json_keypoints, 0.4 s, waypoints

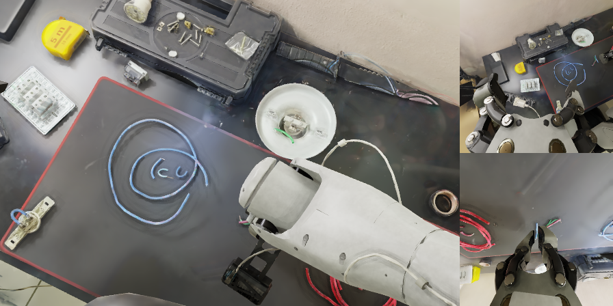R 349 5 33, 0 1 -100, 12 99 1, 7. L 355 449 288, 76 -31 -57, -38 -92 -1, 121. Camera 197 6 955, 25 12 -96, 43 -90 0
{"right": {"points": [349.9, 3.8, 153.3, 347.8, -8.5, 33.2, 351.1, 18.5, 33.5]}, "left": {"points": [263.3, 486.2, 356.1, 327.8, 383.8, 287.5, 381.8, 513.6, 288.7]}}

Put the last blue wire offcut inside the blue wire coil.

{"right": {"points": [350.4, 5.2, 130.4, 348.7, -7.1, 10.3, 351.9, 19.4, 10.6]}}
